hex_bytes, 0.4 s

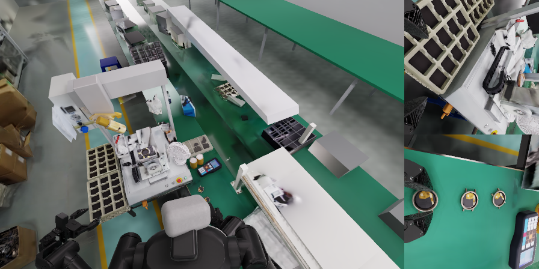R 45 1286 346, -11 80 59, 88 -20 44, 34. L -644 1091 293, 32 58 75, 91 2 -40, 92. Camera 1314, -2 79 62, 100 2 0

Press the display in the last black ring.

7B17F183D7FC8027F3FFF800800800800800800000
